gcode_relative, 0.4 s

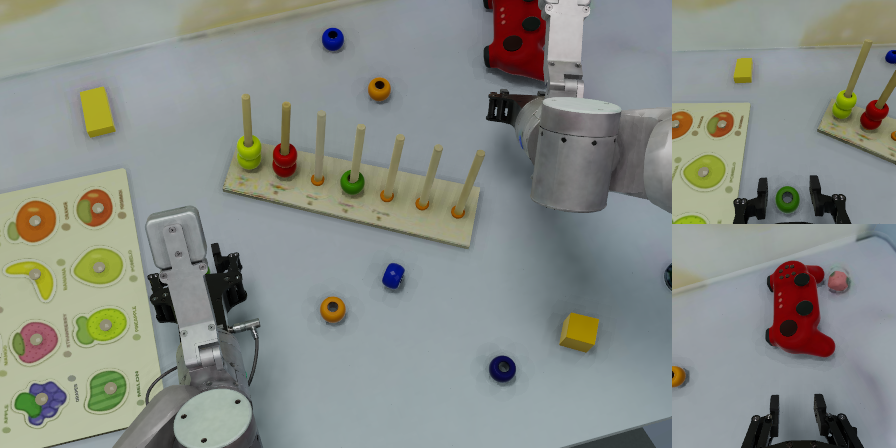R 542 -287 75, 63 -24 -74, -36 -93 0, 33. L 468 95 49, 85 -1 -53, -1 -100 0, 41. Camera 131 44 842, 39 -12 -91, -28 -96 0

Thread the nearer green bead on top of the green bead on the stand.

T1 G91 G1 X0.0 Y0.0 Z0.0 A0.0 B0.0 C0.0 S32.3
T2 G91 G1 X1.0 Y0.1 Z-16.0 A0.0 B0.0 C0.4 S42.4
